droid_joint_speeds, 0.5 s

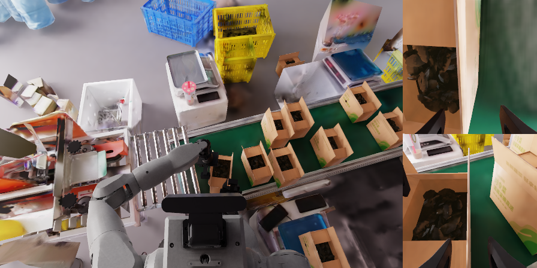R joints 27 -15 22 117 -18 -16 -36, 418 -137 160, 90 -11 -43, -14 -99 -3, 35. L joints 46 27 -74 -91 -44 -37 72, 511 -37 159, 1 -18 -98, 12 98 -18, 51. Camera 23 3 1418, 47 0 -88, -1 -100 -1

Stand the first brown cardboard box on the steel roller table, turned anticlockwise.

[-0.02, 0.00, 0.00, -0.04, 0.00, 0.01, 0.01, 0.61, 0.02, 0.00, -0.09, 0.03, -0.04, 0.03, -0.11, 0.44]
